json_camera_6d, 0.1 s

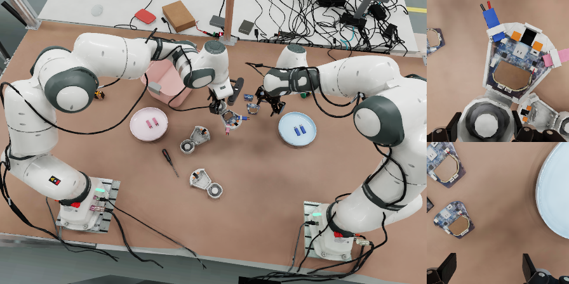R 247 -155 1203, -15 53 83, 69 66 -30, 84. L 27 -159 1131, 7 43 90, -40 84 -37, 66. Camera 1122, 2 -41 -91
{"right": {"position": [0.247, -0.155, 1.203], "rotation": [0.712, -0.525, 0.466, 0.686, 0.663, -0.300], "gripper": 0.084}, "left": {"position": [0.027, -0.159, 1.131], "rotation": [0.912, 0.337, -0.233, -0.404, 0.839, -0.366], "gripper": 0.066}}

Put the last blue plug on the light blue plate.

{"right": {"position": [0.251, -0.106, 1.174], "rotation": [0.951, -0.137, 0.277, 0.243, 0.885, -0.397], "gripper": 0.081}, "left": {"position": [0.071, -0.115, 1.197], "rotation": [0.776, 0.514, -0.365, -0.624, 0.710, -0.327], "gripper": 0.027}}
